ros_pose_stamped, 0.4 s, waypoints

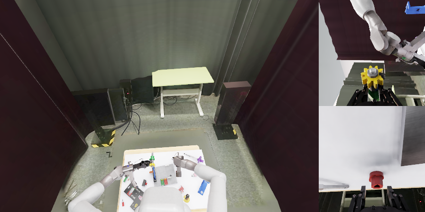R 552 -173 46, 50 -5 -86, 11 99 0, 44. L 411 62 317, 18 -98 10, 2 -10 -99, 20. Camera -55 -9 1386, 71 -2 -71, -6 -100 -3
right_pose: {position: {x: 0.5524, y: -0.1726, z: 0.0456}, orientation: {x: 0.054, y: 0.964, z: -0.013, w: 0.260}}
right_gripper: {position: 0.0437}
left_pose: {position: {x: 0.4108, y: 0.0615, z: 0.3166}, orientation: {x: -0.061, y: 0.666, z: -0.740, w: 0.066}}
left_gripper: {position: 0.0197}

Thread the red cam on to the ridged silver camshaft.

right_pose: {position: {x: 0.5561, y: -0.1715, z: 0.0299}, orientation: {x: 0.051, y: 0.965, z: -0.015, w: 0.255}}
left_pose: {position: {x: 0.4110, y: 0.0616, z: 0.3167}, orientation: {x: -0.061, y: 0.666, z: -0.740, w: 0.066}}
left_gripper: {position: 0.0000}
